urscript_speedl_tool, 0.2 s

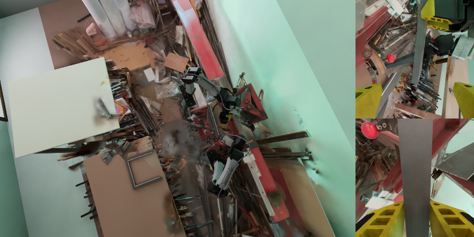R 434 1221 54, 40 86 33, 31 -46 83, 27. L 360 1203 196, 14 54 -83, -49 -69 -53, 87. Camera 1397, 0 98 18, 100 0 0

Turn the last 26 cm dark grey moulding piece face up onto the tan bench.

speedl(in_tool([0.036, 0.010, 0.003, -0.19, 0.09, 0.01]), a=5) # right
rq_move(255) # right
speedl(in_tool([-0.001, 0.001, 0.005, -0.04, -0.02, 0.01]), a=5) # left
rq_move(24) # left
